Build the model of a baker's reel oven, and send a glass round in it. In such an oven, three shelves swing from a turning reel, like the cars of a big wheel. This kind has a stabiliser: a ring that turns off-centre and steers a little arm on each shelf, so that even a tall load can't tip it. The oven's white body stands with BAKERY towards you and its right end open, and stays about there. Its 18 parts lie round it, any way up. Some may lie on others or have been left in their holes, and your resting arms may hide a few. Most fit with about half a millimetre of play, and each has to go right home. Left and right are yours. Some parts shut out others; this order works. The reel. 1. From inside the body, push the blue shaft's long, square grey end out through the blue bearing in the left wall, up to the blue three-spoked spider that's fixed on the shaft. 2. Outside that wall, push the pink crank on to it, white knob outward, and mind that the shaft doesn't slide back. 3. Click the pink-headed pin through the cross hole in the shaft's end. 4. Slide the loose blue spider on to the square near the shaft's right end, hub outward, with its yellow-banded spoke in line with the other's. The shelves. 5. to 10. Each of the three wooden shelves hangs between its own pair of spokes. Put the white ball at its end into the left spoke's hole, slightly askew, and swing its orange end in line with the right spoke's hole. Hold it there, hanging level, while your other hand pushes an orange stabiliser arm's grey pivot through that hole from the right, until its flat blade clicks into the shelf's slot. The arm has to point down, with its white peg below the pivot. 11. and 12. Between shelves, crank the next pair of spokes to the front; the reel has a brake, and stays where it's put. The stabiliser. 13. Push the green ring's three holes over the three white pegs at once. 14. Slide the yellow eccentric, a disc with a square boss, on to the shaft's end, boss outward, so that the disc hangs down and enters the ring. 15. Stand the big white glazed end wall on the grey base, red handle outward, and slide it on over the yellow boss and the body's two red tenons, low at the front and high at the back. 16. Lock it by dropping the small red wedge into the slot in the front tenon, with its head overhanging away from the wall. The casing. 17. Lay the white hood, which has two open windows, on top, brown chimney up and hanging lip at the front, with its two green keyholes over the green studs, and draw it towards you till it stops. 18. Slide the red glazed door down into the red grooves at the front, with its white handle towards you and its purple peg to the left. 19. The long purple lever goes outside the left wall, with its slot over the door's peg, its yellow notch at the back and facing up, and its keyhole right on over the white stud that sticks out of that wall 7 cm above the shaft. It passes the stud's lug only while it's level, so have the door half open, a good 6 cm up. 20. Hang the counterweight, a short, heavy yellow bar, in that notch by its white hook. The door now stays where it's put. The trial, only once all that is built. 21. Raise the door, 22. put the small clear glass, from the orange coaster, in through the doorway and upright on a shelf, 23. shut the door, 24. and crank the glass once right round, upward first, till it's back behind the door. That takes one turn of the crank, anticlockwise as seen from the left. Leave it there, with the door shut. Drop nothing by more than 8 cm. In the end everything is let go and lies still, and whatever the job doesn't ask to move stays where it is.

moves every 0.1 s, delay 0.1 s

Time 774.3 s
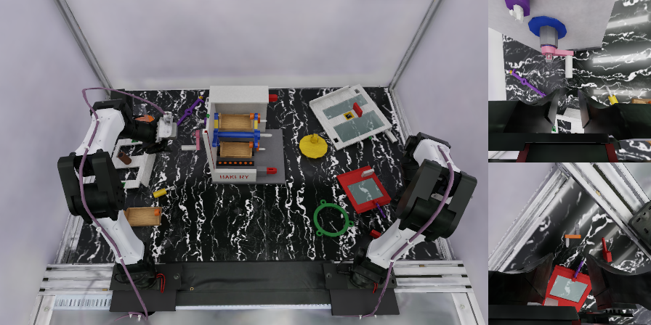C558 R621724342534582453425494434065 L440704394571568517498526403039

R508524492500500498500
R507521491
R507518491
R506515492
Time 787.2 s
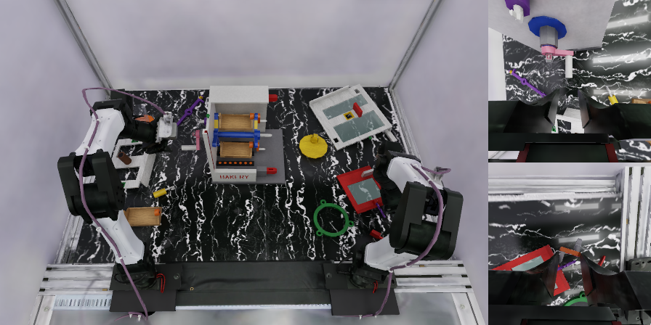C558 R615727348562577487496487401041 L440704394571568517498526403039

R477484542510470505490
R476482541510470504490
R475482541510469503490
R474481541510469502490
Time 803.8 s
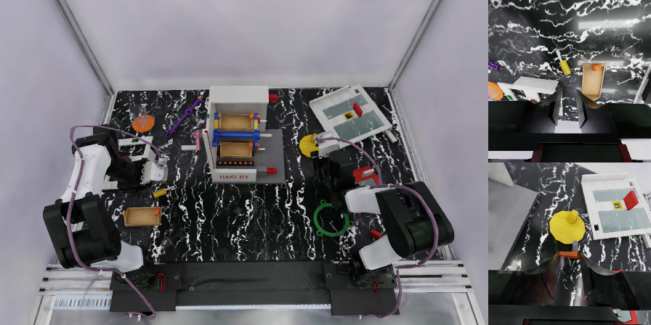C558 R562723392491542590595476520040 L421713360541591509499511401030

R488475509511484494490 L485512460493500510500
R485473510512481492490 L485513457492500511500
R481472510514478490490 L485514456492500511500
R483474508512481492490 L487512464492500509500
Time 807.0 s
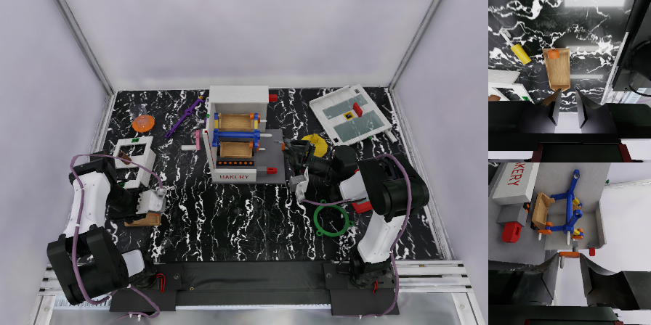C558 R527705390408505539499401511040 L414719339526597499501499400030

R492496490511489498490
R494495492508491498490
R496494493506493499490
R497494495505494500490
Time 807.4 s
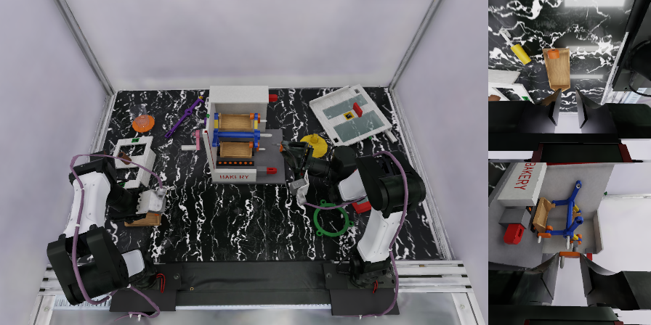C558 R526705389406504534497400503040 L414719339526597499501499400030

R498495495503495500490
R498495496503495500490
R499497497502496500490
R499498498501497500490
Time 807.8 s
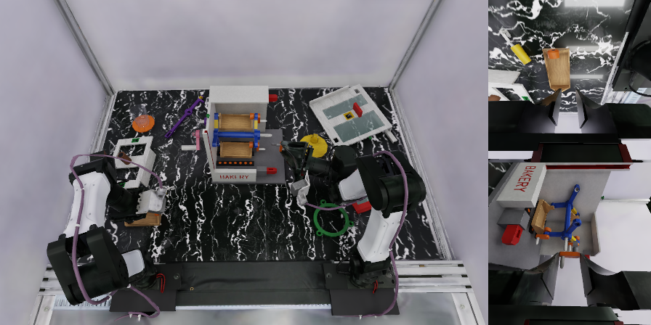C558 R526704388405503531497400500040 L414719339526597499501499400030

hold
hold
hold
hold
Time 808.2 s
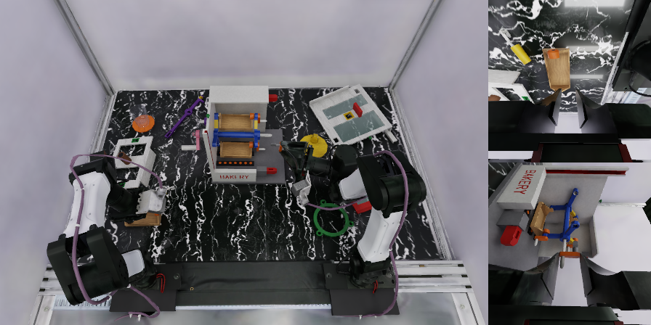C558 R525703388404503529497400499040 L414719339526597499501499400030

hold
L500514506502499501500
L500525510504497502500
L500530512505497502500
L500528512504497502500
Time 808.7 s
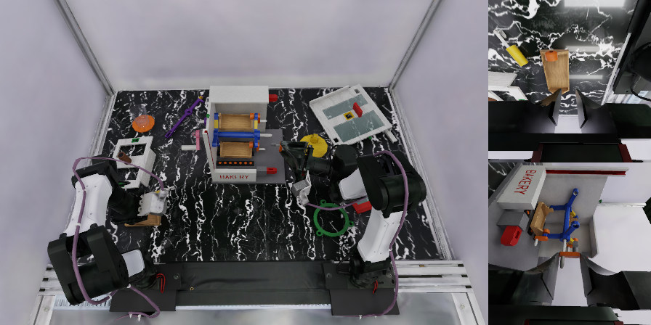C558 R525703388404503528497400499040 L415723338526597499502499400030

L500523512504498501500
L501521508
L502519505501500501500
L502515505
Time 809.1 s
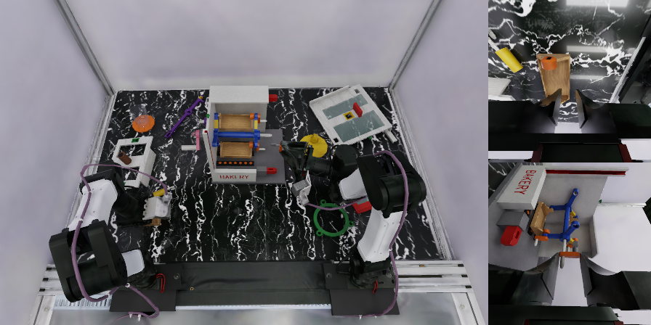C558 R525703388404503528497400499040 L415730339525597501503501400030

L501510506
L501509504500500500500
L501509502
L502511500
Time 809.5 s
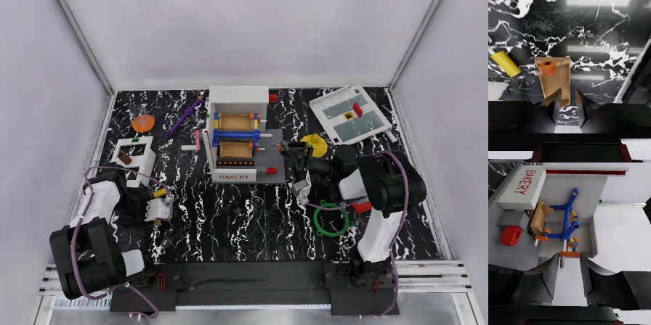C558 R525703388404503528497400499040 L416733339525597502503501400030

L503512499498500500500
L502510500
L501507502
L500505502
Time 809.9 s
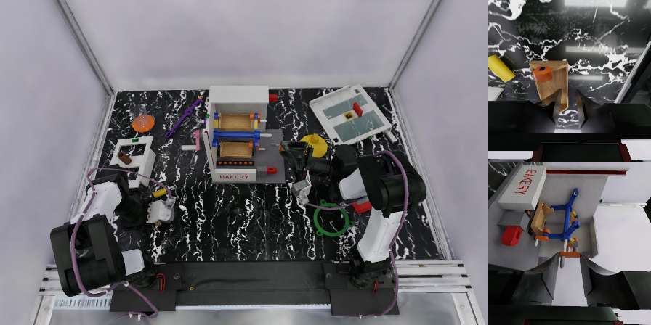C558 R525704388404503528497400500040 L416735338525597500503499400030

L500503503
L500503502
L500503502
L500503502
L500503501
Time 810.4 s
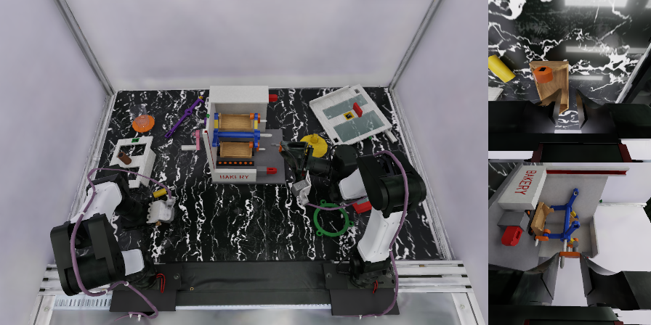C558 R525704388404503528497400500040 L416736338525597500503499400030

L500502501
hold
hold
hold
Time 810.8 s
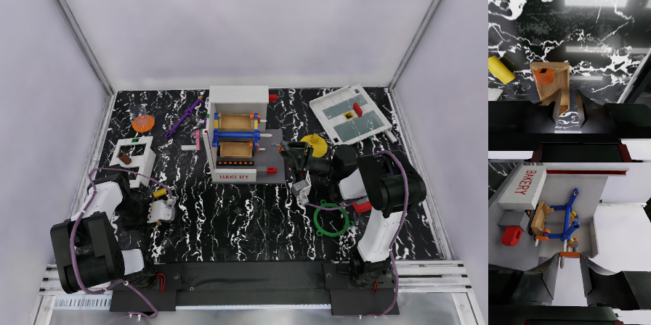C558 R525704388404503528497400500040 L417736339525597500503499400030

L500500499500500500471
L500500499500500500471
L500500499500500500482
hold
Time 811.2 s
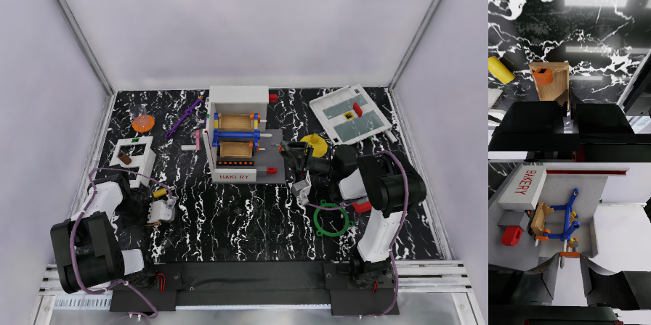C558 R525704388404503528497400500040 L417736339525597500503499400003

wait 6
L499486496498495500498
L499472492496490501498
L505470506501490502498
L510472525507491504498
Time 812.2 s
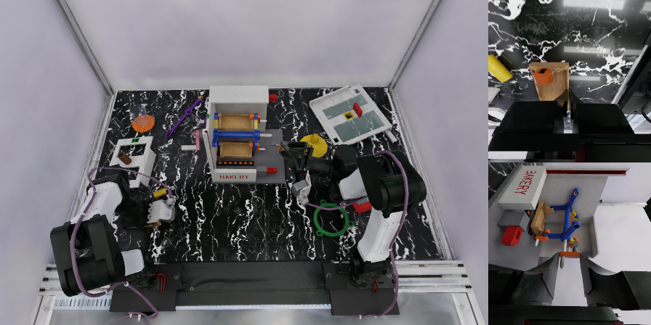C558 R525704388404503528497400500040 L417734337525597499507498400003

L517481538511494505498
L512488532509494504498
L514487536512495503498
L519485540515496502498
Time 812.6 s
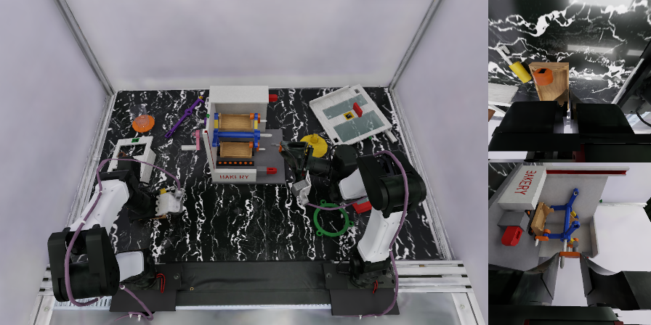C558 R525704388404503528497400500040 L422730342522597504509502400003

L527483545517499502498
L521484539515499501498
L524482536514498500498
L529482533514499498498
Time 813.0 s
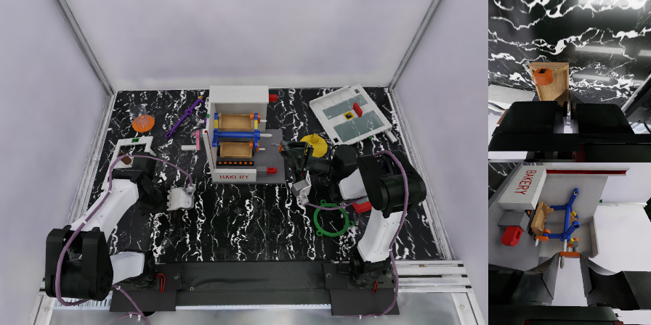C558 R525704388404503529497400500040 L430729349521597512506511401003

L539480533514502497498
L533482530513501497498
L534481528513500496498
L537480525513500495498
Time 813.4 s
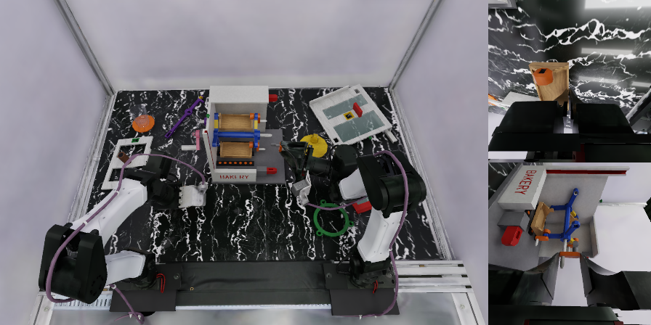C558 R525704388404503529497400500040 L439727352523596517501518402003

L546479523513502493498
L538480523512501493498
L538478521511500492498
L541478518510500492498
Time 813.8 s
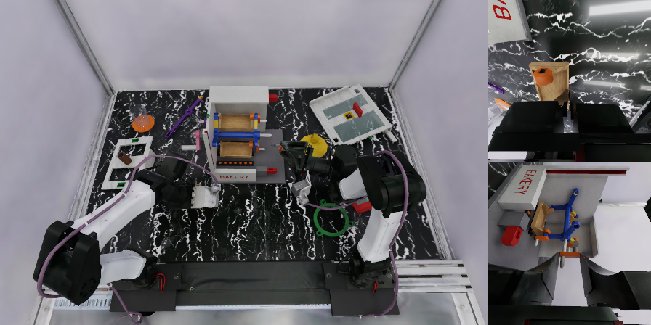C558 R525704388404503529497400500040 L450725353527594521497523403003

L550476514510503491498
L541479514510502492498
L539478511508501492498
L540478508506502493498
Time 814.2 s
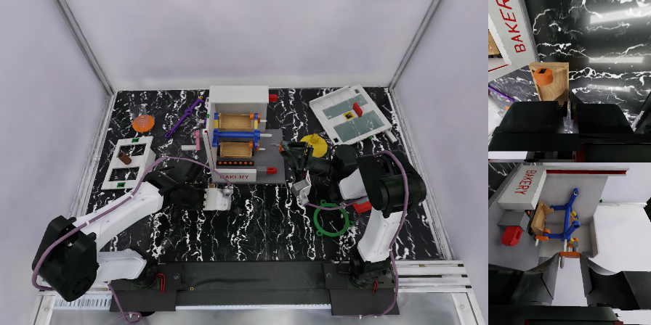C558 R525704388404503529497400500040 L460723352532592522493526404003

L546476504505504493498
L551473500502507494498
L549473497499508497498
L538476500499505498498
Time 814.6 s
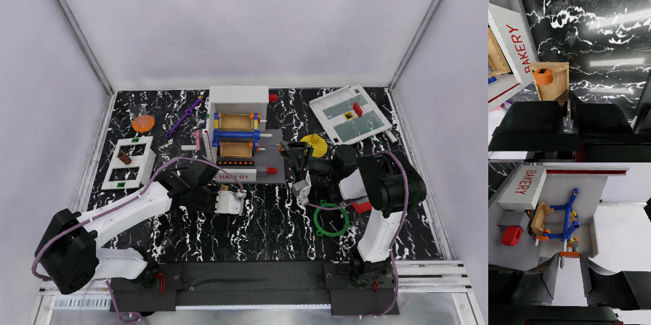C558 R525704388404503529497400500040 L472719350536591519486526404003

L531477504496505502498
L524477506494506505498
L523475514492506506498
L522475518492506505498
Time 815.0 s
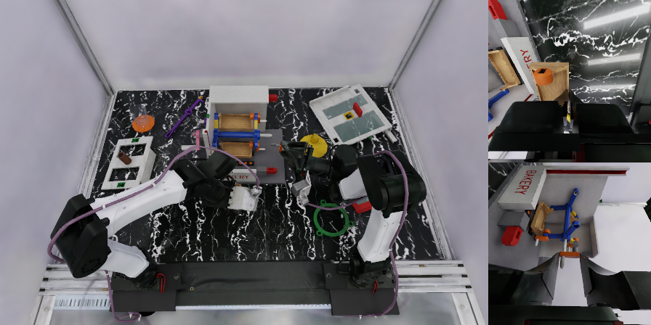C558 R525704388404503529497400500040 L481714350533593513480520404003

L516480517492505504498
L511483517492504504498
L506485518491503505498
L505486518491502505498
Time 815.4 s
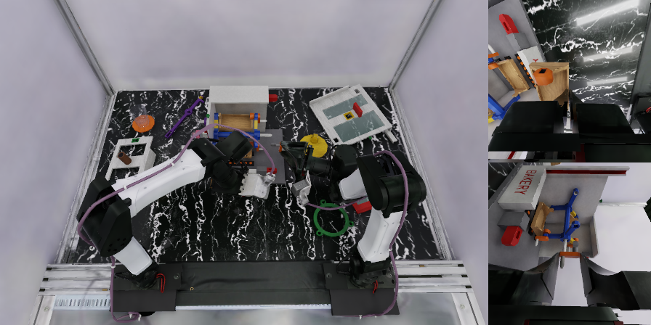C558 R525704388404503529497400500040 L486709355528596504475511404003

L505487518490502505498
L503489517489502505498
L505490521490502503498
L506491525491501502498
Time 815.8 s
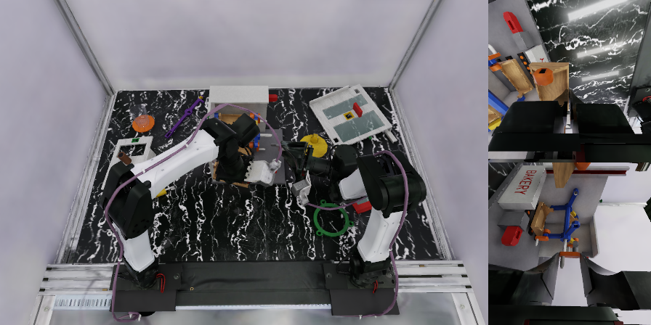C558 R525704388404503529497400500040 L488707362522598495474501403003

L508494528494501500498
L509496527497501498498
L508497522499501497498
L506498519501501496498
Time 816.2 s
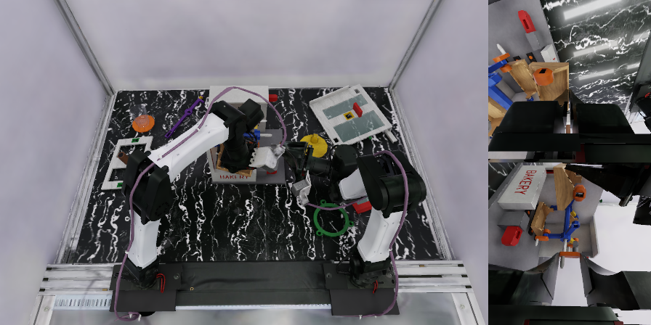C558 R525704388404503529497400500040 L490707370520598491475496403003

L506497518502501496498
L506498518502500496498
L507498518502500496498
L506498517501500496498
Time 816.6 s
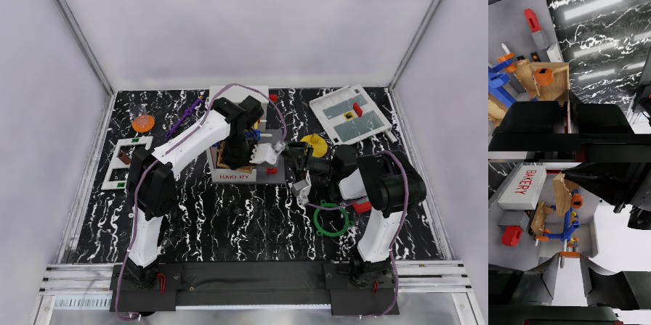C558 R525704388404503529497400500040 L491707373520598491476496403003

L505498517501501496498
L505498517501501496498
L504498516501500496498
L504498513501500497498
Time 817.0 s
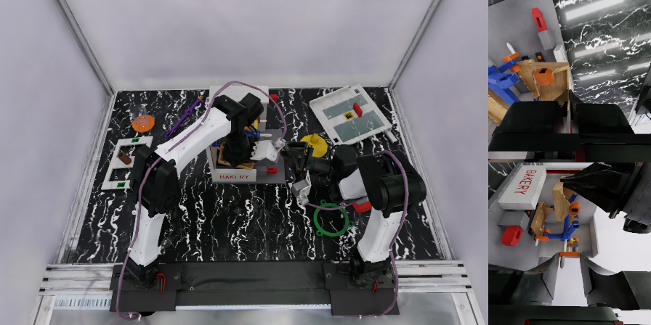C558 R525704388404503529497400500040 L491708376520598492476497403003

L504497510501501497498
L505496508501501496498
L504495508501501497498
L504495507501501497498
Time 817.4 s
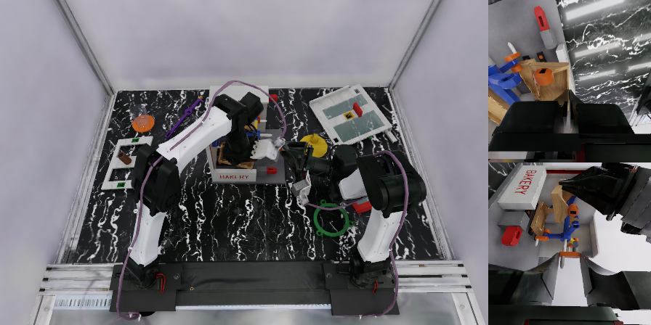C558 R525704388404503529497400500040 L491709377520598492476497403003

L504495507501501497498
L503496506501501497498
L502498504
hold
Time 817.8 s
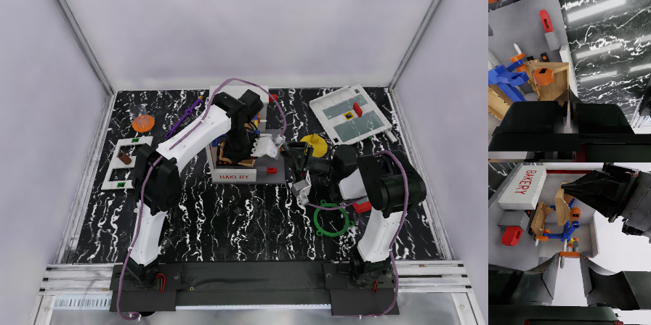C558 R525704388404503529497400500040 L492708379522597492475498403003

hold
hold
hold
hold
